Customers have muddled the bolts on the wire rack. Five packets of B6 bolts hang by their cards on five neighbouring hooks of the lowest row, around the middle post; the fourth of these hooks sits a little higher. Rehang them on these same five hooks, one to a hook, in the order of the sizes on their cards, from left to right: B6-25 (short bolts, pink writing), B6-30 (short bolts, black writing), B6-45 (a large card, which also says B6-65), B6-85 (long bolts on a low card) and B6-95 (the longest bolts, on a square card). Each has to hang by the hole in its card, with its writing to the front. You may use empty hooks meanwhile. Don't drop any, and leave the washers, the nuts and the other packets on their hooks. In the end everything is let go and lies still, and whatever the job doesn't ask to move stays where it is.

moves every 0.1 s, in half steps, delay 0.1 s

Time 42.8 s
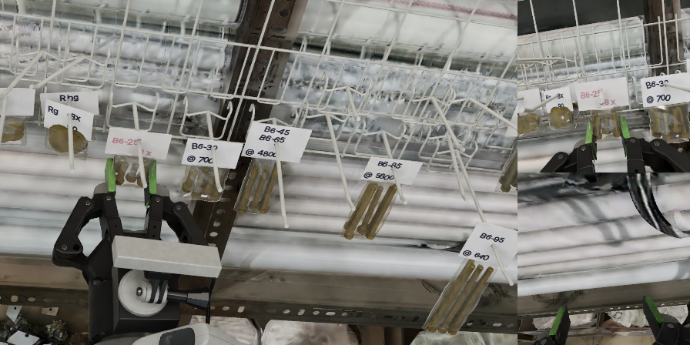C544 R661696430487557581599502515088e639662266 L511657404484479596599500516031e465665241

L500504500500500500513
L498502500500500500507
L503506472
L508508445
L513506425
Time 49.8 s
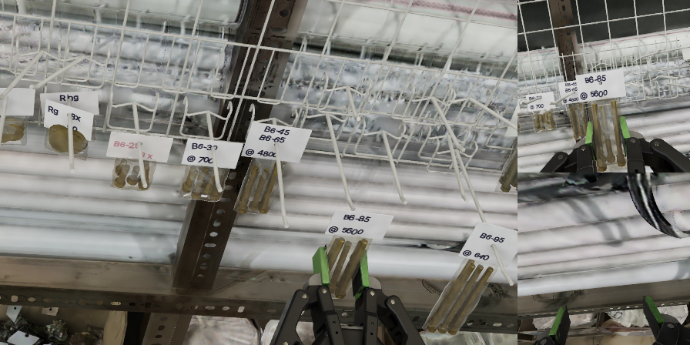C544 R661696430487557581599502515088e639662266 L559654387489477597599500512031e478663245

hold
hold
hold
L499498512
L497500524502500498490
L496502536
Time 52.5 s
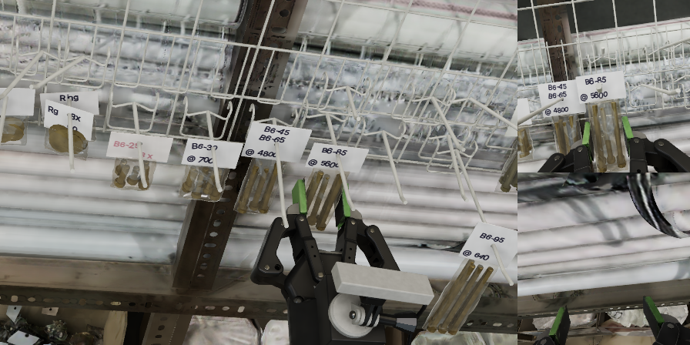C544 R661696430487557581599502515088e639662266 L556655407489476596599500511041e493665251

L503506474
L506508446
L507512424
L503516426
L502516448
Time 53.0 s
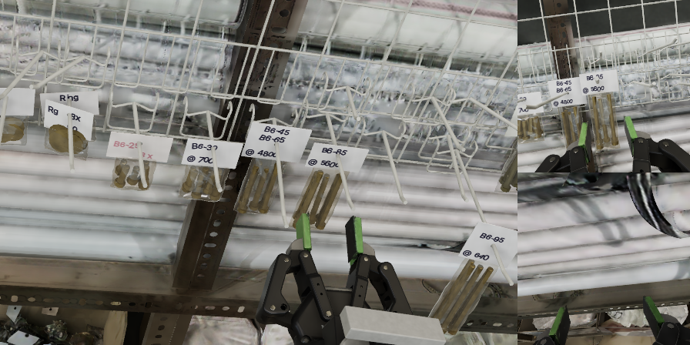C544 R661696430487557581599502515088e639662266 L558657396490475596599499511044e486666247

L510514451
L517514444
L517512444500500500500e472516481
L531510459498506500500e489514489
L551512476496510502500
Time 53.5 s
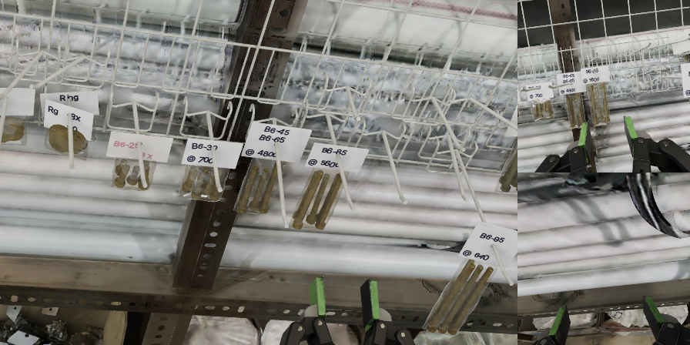C544 R661696430487557581599502515088e639662266 L562659381491475596600499509044e478668243

L544508487496508502500
L546504499498508500500
L557506509496512500500
L577504513496516500500
L549502512498508500500
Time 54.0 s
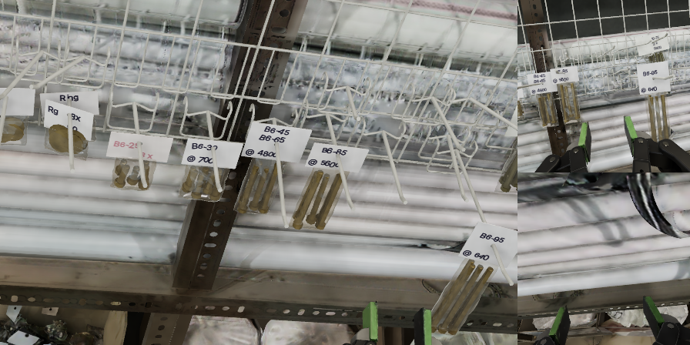C544 R661696430487557581599502515088e639662266 L576660379501477597600500499044e481668244

L539502509498508500500
L542504503498510500500
L546500505498510500500e525506509
L535502510498506500500e527506511
L528504505498504500500
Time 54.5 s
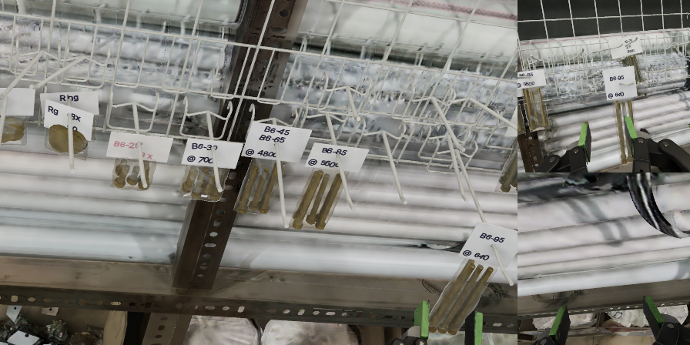C544 R661696430487557581599502515088e639662266 L589660381509479597600499490044e488668247

L514504500
L511502507498502500500
L511504513
L514502516498502500500
L513502512
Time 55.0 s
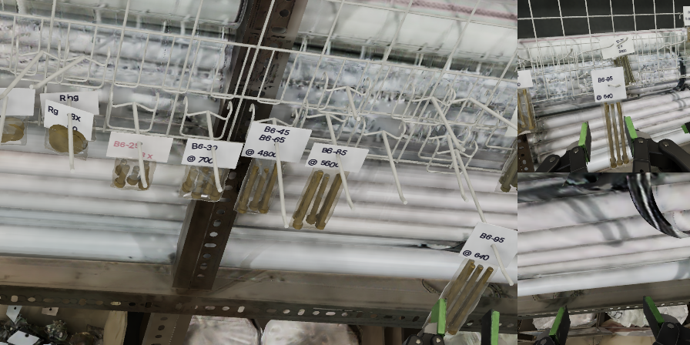C544 R661696430487557581599502515088e639662266 L591660382511479597599499489044e491669248

L513502510500504500500
L513504510
L507502509
L504500504
hold
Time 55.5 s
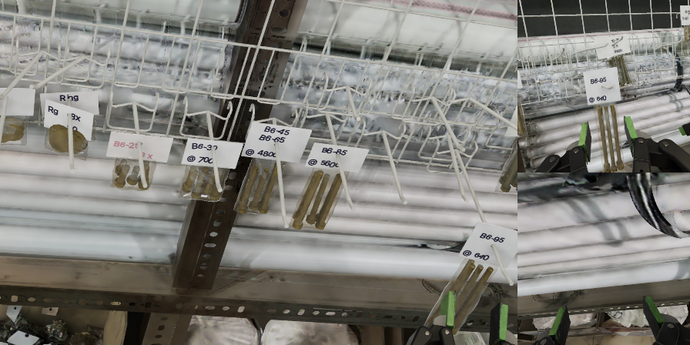C544 R661696430487557581599502515088e639662266 L594660384512479597599499487044e494669250

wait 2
L503502523
L505502543
L509500557
L512500552
L507500523500500500460
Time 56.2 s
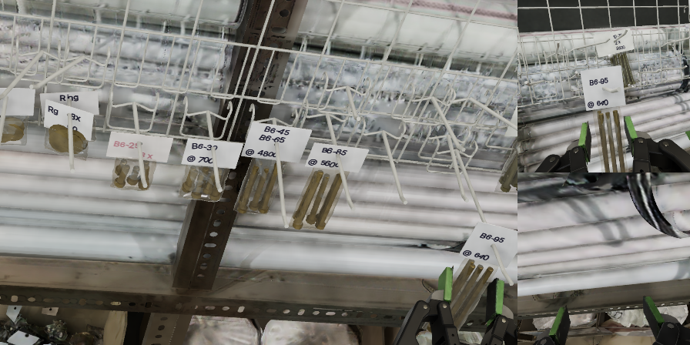C544 R661696430487557581599502515088e639662266 L595661393512479597599499487044e499669253

L504500504500500500460
L501498494500500500460
L498498500500500500469
L498496500500500500474
L500490498500500500475
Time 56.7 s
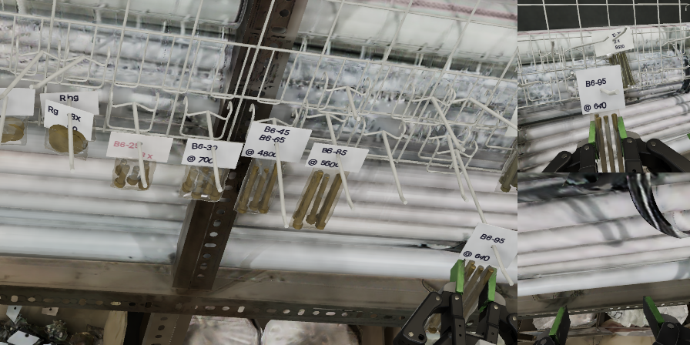C544 R661696430487557581599502515088e639662266 L595661394513479597599499487025e501669254

L505492470500500500475
L508496445
L506498428
L503498436
L488498464498494502490
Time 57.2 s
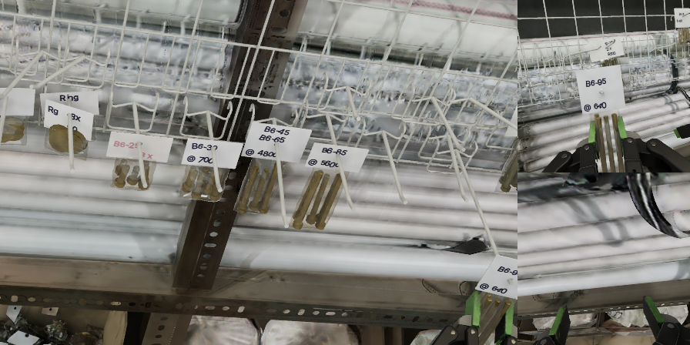C544 R661696430487557581599502515088e639662266 L597659381513479597599499486025e494669250

L476496481498492502490e481502488
L451494488498486500490e476502485
L433490488498480500490
L429490488498480500490
L434490496498482502490
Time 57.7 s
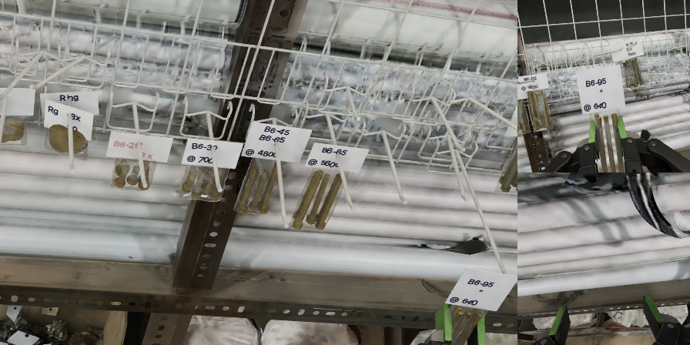C544 R661696430487557581599502515088e639662266 L585658377500480598600499500025e488668247

L431490508498480502490
L455496507498486500490
L479498526e510506501
L487500545
L486500555500498502490
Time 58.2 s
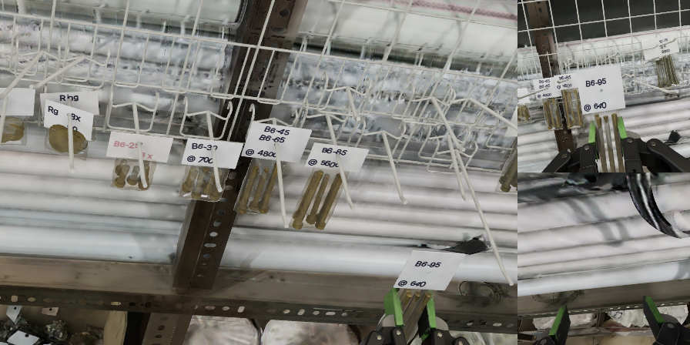C544 R661696430487557581599502515088e639662266 L574656383491481598600500509025e486667246

L495498540
L499496524
L499498522
L499498522
L500498518
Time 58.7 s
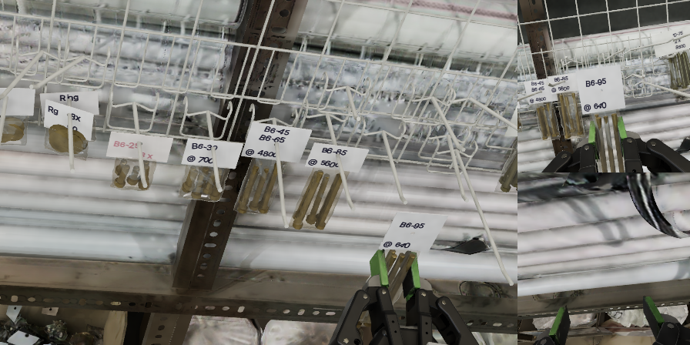C544 R661696430487557581599502515088e639662266 L573657391490480598599500510025e491668248

L500496514
L500496514
L500498516
L500498516
L501498510
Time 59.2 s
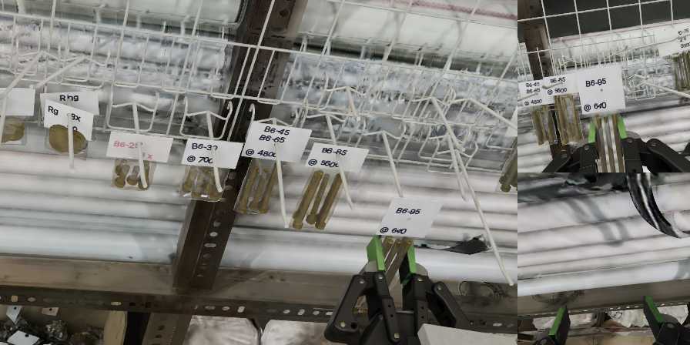C544 R661696430487557581599502515088e639662266 L572656394490480598599500510025e493668250

L502498502
hold
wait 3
L498498514
L495500526
L495502542
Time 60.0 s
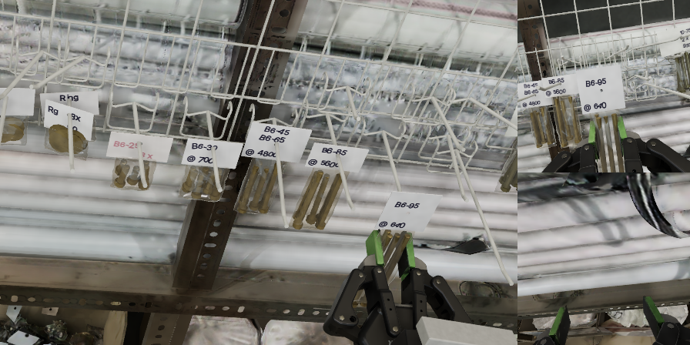C544 R661696430487557581599502515088e639662266 L572656396490480598599500510025e494667251

L497502544
L501500528
L502500520
L500502516
L499502522
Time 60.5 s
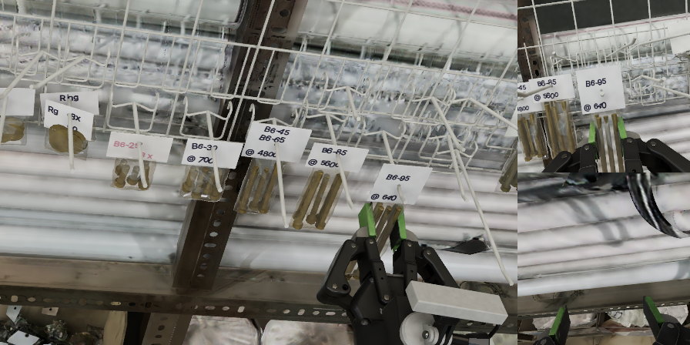C544 R661696430487557581599502515088e639662266 L571657405490480598599500510025e499667254

L500502520
L502500514
L500500514
L500500516
L500500516e515512506
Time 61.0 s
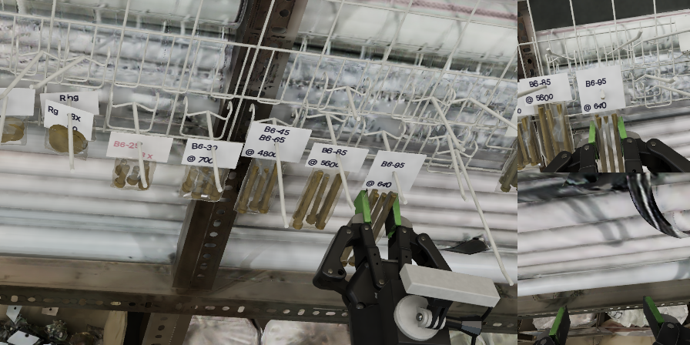C544 R661696430487557581599502515088e639662266 L570657410490481598599500510025e502668256

L501500508e512512501
hold
hold
hold
hold
